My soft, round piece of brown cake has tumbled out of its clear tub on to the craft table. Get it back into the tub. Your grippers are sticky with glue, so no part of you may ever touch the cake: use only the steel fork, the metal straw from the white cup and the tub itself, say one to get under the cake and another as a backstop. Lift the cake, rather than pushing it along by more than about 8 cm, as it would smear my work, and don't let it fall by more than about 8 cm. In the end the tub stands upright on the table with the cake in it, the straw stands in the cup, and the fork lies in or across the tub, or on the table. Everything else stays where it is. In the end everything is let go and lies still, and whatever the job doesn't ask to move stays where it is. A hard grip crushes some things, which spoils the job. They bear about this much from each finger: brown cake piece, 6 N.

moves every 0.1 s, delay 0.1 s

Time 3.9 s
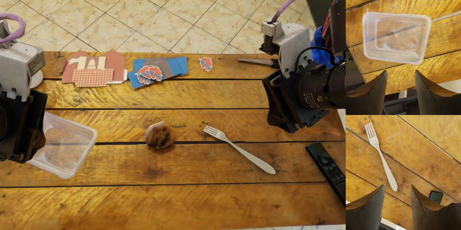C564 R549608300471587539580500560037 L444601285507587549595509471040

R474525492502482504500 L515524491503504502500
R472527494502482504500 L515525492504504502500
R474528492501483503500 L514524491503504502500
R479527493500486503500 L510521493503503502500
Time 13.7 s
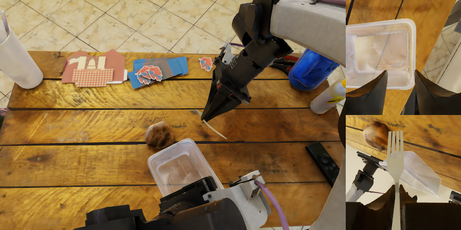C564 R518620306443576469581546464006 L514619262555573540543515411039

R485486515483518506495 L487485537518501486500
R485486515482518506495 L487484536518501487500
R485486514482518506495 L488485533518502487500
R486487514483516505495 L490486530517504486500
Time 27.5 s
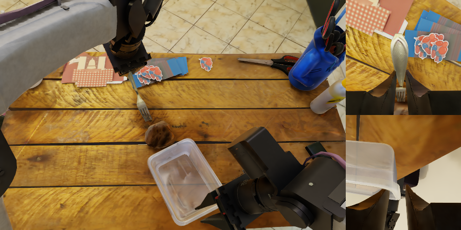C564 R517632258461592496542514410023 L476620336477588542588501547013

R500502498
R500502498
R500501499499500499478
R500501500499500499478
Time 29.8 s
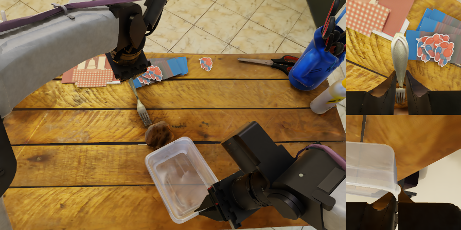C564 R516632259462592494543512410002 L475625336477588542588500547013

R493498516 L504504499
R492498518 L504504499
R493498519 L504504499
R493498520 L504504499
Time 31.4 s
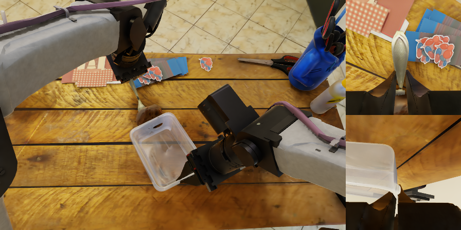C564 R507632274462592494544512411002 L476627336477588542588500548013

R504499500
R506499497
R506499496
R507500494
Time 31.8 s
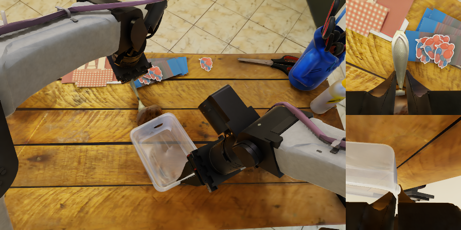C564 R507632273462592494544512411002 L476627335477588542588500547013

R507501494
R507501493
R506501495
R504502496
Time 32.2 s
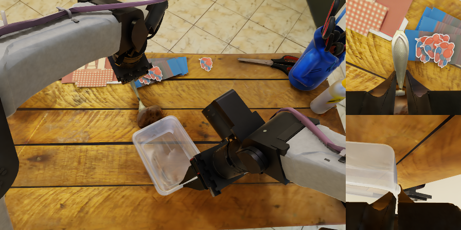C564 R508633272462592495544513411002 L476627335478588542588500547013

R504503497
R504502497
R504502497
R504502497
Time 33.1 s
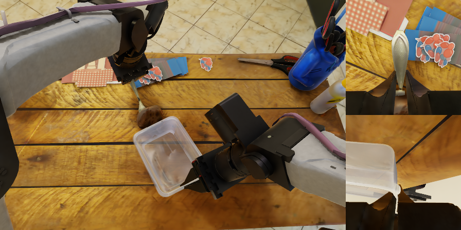C564 R509633271461592496543515411002 L476627335477588542588500547013

R502502499
R502502499
R502502499
R501502499
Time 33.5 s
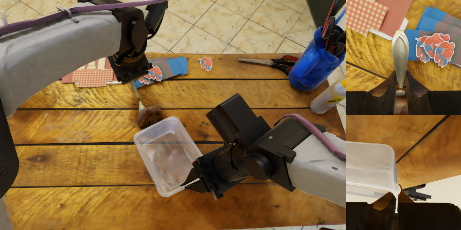C564 R509633271460592496543515411002 L476627335477588542588500547013

R501502499
R501502499
R501502499
R501502499
R501502499
R499499503
R497496506
R493496509
R490496511
R488496512
R486496512
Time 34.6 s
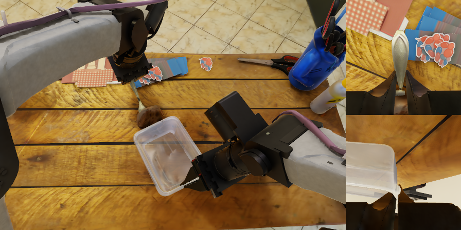C564 R508633272461592494543513410002 L476627335477588542588500547013

R487496511
R487496511
R489496509
R490496509
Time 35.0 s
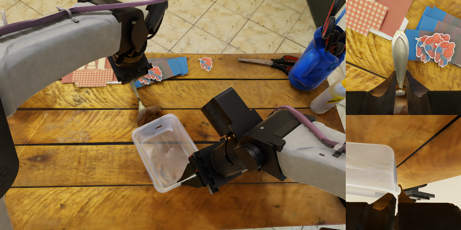C564 R507633273461592494542512410002 L476627335477588542588500547013

R494496505503500500499
R496497502503500500499
R497497499
R499497497
R500498495
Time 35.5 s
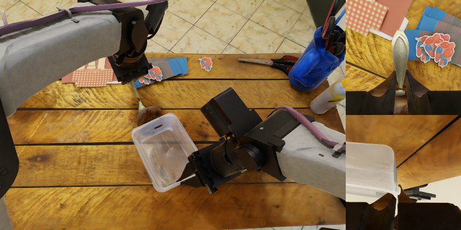C564 R507633273460592494541512410002 L476627335477588542588500547013

R501498494
R500498496
R499499497
R498500498
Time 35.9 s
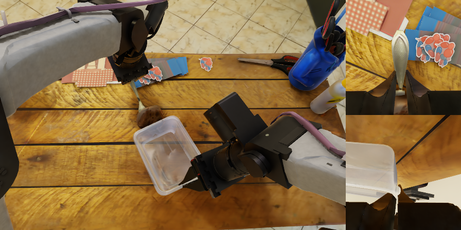C564 R508633272460592495541513410002 L476627335477588542588500547013

R498500498
R498500498
R498500498
R498500499
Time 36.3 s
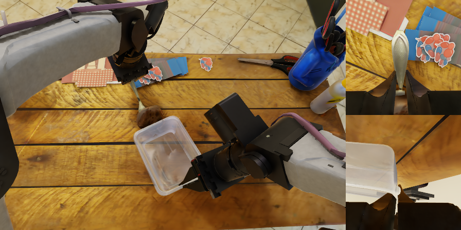C564 R508633272460592495540513409002 L476627335477588542588500547013

R498500499
hold
hold
hold
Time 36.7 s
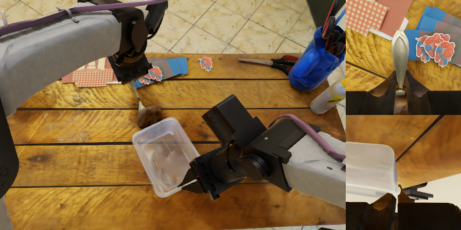C564 R507633271460592495541513410002 L476627335477588542588500547013

hold
R500500502
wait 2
R501497506
R501495511
R499495515
R496495519
R493495520
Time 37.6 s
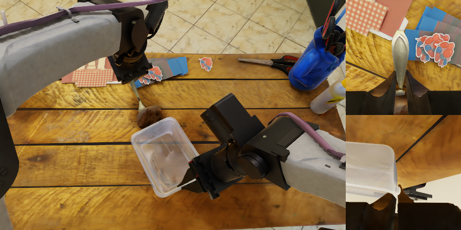C564 R507633272461592495544513411002 L476627335478588542588500547013

R490495519
R489495517
R488495516
R489496515
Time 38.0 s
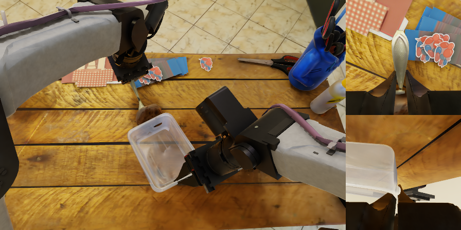C564 R505633274461592494544513411002 L476627335478588542588500547013

R489496513
R491496511
R492496510
R496496506
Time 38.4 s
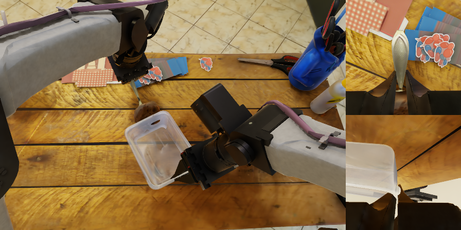C564 R504633275462592495544513411002 L476627335478588542588500547013

R499497503
R501497501
R502497500
R503498498
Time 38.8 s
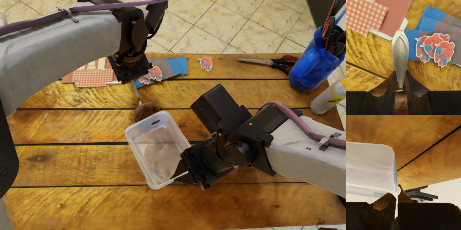C564 R504633275462592495543513411002 L476627335478588542588500547013

R504499497
R505499495
R504499496
R502500497
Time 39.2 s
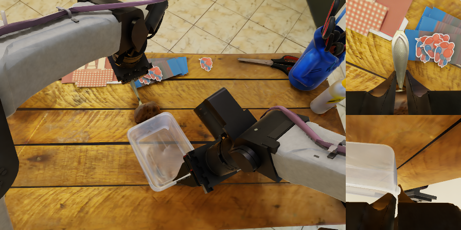C564 R505633274461592496543514411002 L476627335478588542588500547013

R501500499
hold
hold
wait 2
R501500499499501500525
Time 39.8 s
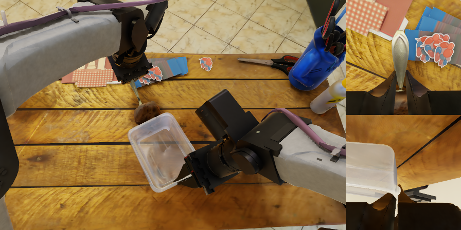C564 R505633273461592497542515411002 L476627335478588542588500547013

R501500499499500500525
R499498500499500501517
R496495502
R496495501
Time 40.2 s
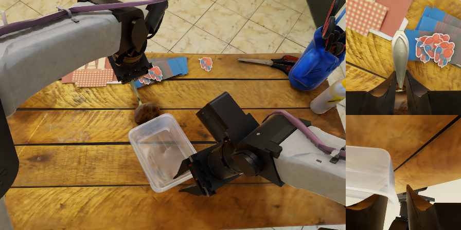C564 R506634273463593496542513410025 L476627335478588542588500547013

R496496501
R498490502 L500500502500502495490
R501484502 L499500503499503491490
R504473505502500503500 L498501505497506486490
R504463509504500505500 L493505503494507484490
R512460512505499506500 L492505503491506487490
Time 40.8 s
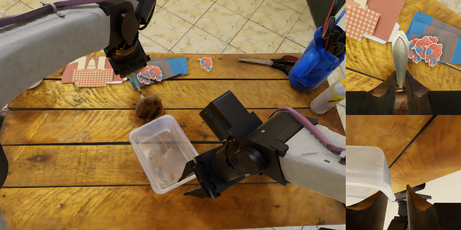C564 R510630271465594493542509410025 L476623339489589545589488545013

R519461513505499505500 L495503502489506491490
R527469514505498505500 L501494502492505494490
R530474515506497505500 L505493505495504496490
R532480514505495505500 L503500500494503498490
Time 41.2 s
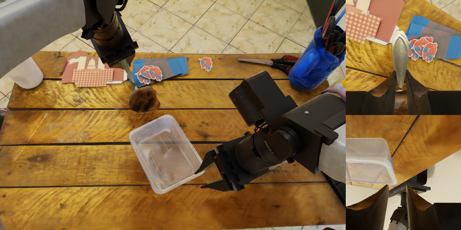C564 R520622274465593494538508408025 L474616340498591541589483543013

R533481513506494505500 L502502497495502499490
R534481513507494505500 L502501496496501500490
R533481513507493505500 L502499494496501501490
R534482514508493504500 L509500486
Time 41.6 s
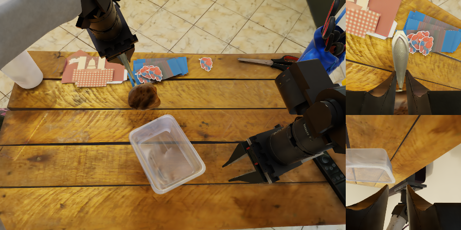C564 R533618276463593493537508407025 L474613339498592539589484542013

R536483514507493504500 L514502478
R528488511506493503500 L513505476
R523490510506493503500 L516506470
R521490509506494502500 L516510466
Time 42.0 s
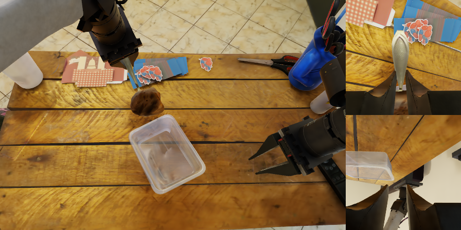C564 R543615278462592494539510409025 L478611333500592539590483540013

R514491509505496502500 L517511462498498501490
R507493508505497501500 L517510465498498500490
R503495506504497501500 L512510473499497501490
R502496506503499501500 L509511477498496501490
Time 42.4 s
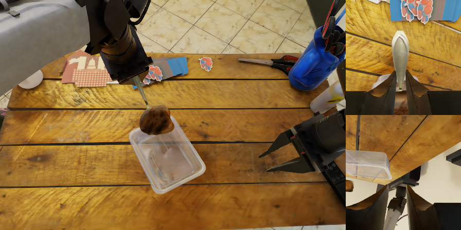C564 R547614279461592494542512410025 L484610322500592539590483539013

R502496506 L507512480498497501490
R502495506 L506512482498497501490
R501496505 L505511484498498502490
R500497503 L504511487
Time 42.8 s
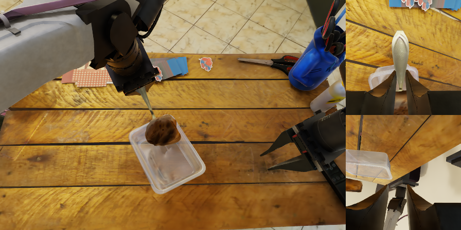C564 R547613280461592496542514410025 L486611317500592538590483541013

R499499501 L503511487
L502512487498498502490
L502511487
L502511487
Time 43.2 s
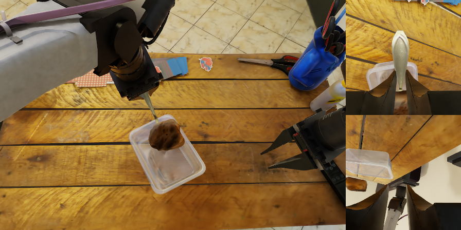C564 R547613280460592496542515411025 L488611315500592539590483541013

L501511490
L500512492
L498512494498499502490
L498512494498499502490
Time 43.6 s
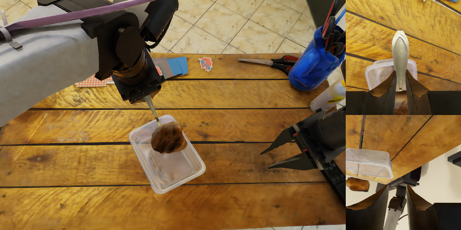C564 R547613280460592496542515411025 L488611314500592539589483541013

L498512494
L499511494
L499509496
L500505498
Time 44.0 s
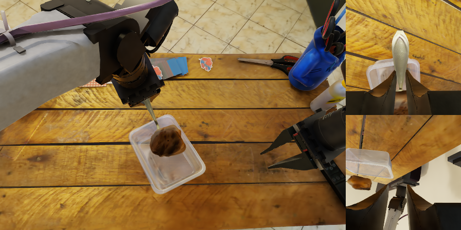C564 R547613280460592496542515411025 L488612312499593538589484542013

L500504499
L500503499
L500502500
L500502500
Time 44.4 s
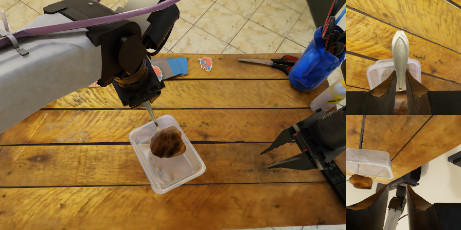C564 R547613280460592496542515411025 L488613312498593538589484542013

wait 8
L500510496502499503490
L500519493505498506490
L500522489508499505490
L499518490511499502490
L497505494513502495490
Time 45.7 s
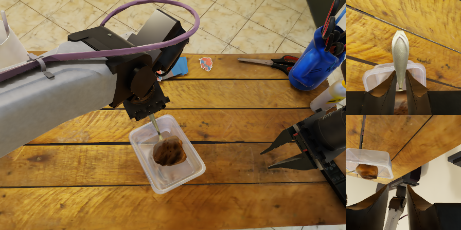C564 R547613280460592496542515411025 L489623309495590543590486540013

L498493498514506489490
L499489499514510485490
L501491497512513484490
L500495495509515485490
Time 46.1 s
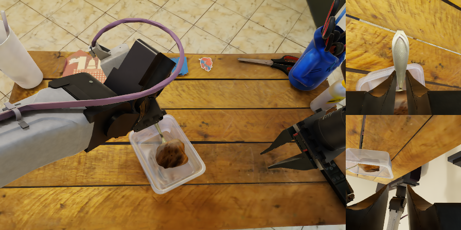C564 R547613280460592496542515411025 L490622309512579560588464530013

L500497494509516485490
L504496495507515487490
L507495495506514489490
L512495498503510493490
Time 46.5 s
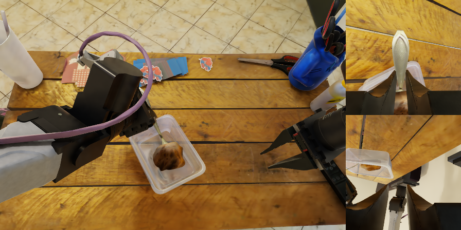C564 R547613280460592496542515411025 L491623309530570565585449516013

L512494500501507496490
L513494503500504499490
L514495506500502500490
L514497506496497506490
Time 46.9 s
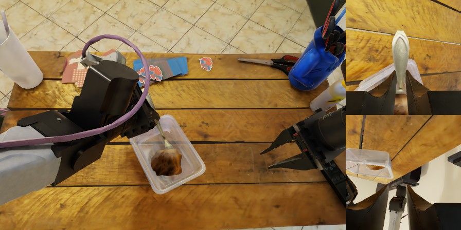C564 R547613280460592496542515411025 L493623308533569564584448513013

L511498505494492512490
L509496508494488514490
L506495510495485515490
L504496511496484516490
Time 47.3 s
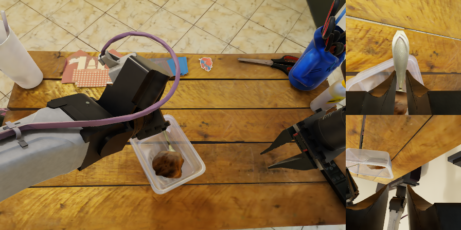C564 R547613280460592496542515411025 L496625306516582555591466524013

L505497511496483516490
L505497511497483516490
L505498511497483516490
L505497512500487510490
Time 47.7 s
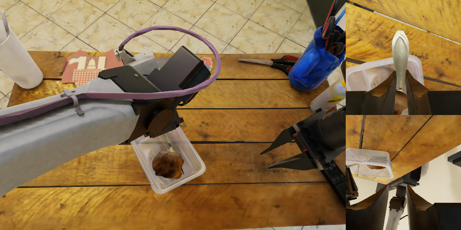C564 R547613280460592496542515411025 L496626305489588547592490539013

L504496512503491503490
L501496510504495500490
L501496507503497501490
L501496506
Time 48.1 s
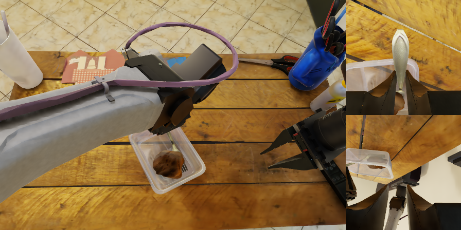C564 R547613280460592496542515411025 L497626307485587547589492544013

L501496506
L501497504
L501499502
hold
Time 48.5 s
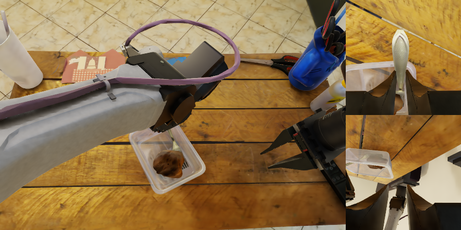C564 R547613280460592496542515411025 L497625308483586549589492545013

hold
hold
hold
L501500500499500500516
L500500500499500499516
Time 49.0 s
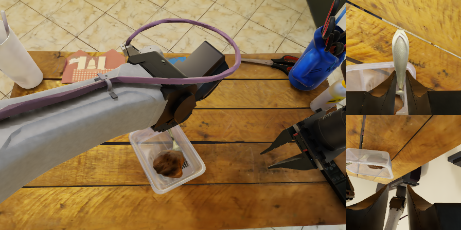C564 R547613280460592496542515411025 L497625309483586548589492546014

L501501500500500499513
L500501499
hold
hold
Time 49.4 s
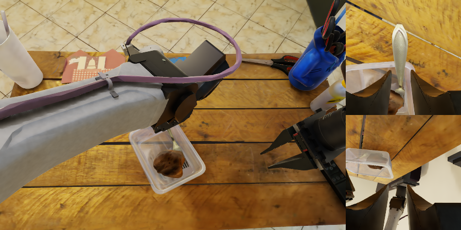C564 R547613280460592496542515411025 L497625309483586548589492546028

L500496499
L499491499
L497480495
L495470493
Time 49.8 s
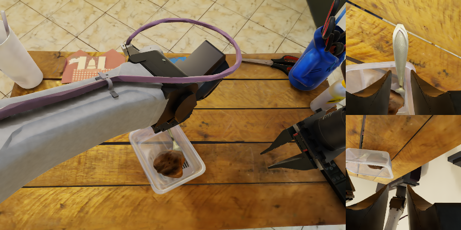C564 R547613280460592496542515411025 L496625308481586547589495546028

L491465486502500497500
L487463481503500496500
L484469477503500496500
L481481475
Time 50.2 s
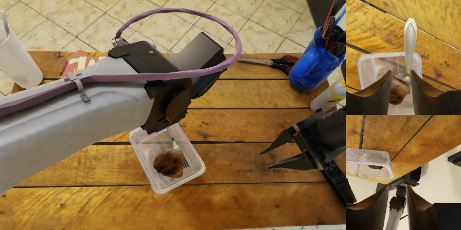C564 R547613280460592496542515411025 L493615303483586549589492545028

L482489477
L484490480
L486490483
L488491486
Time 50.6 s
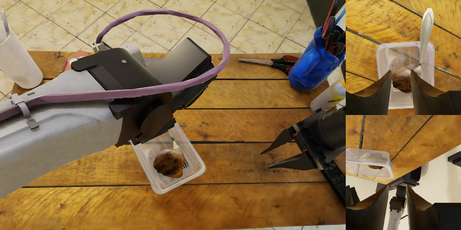C564 R547613280460592496542515411025 L488612297483586548589492545028

L490493488
L490495488
L490495488
L490494488
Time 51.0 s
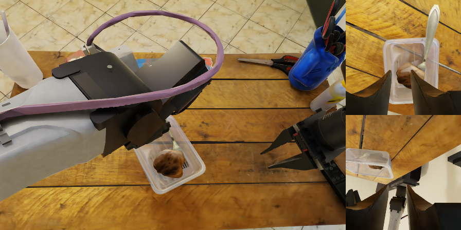C564 R547613280460592496542515411025 L486611295483586548589492545028

L490494489
L492495491
L493497493
L494498494
